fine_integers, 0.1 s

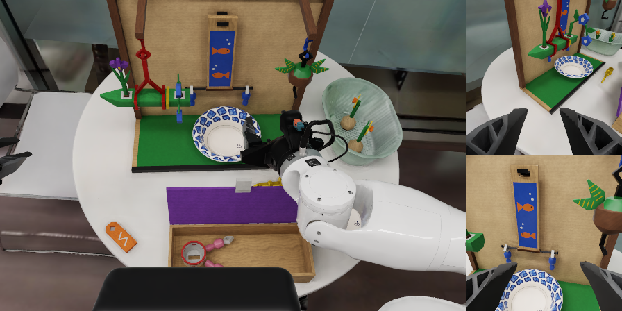R 456 -132 264, 96 15 -25, 16 -99 3, 59. L 387 312 271, 63 -61 -47, -69 -72 0, 30. Camera 3 -3 847, 53 -8 -84, -6 -100 6
45639,-13160,26367,-24148,-2286,-18755,5926,38693,31246,27056,22324,-8950,13362,3014

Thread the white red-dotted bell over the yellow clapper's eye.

43753,-10308,26381,-25180,-3105,-16675,5958,38698,31240,27076,22323,-8942,13367,3046
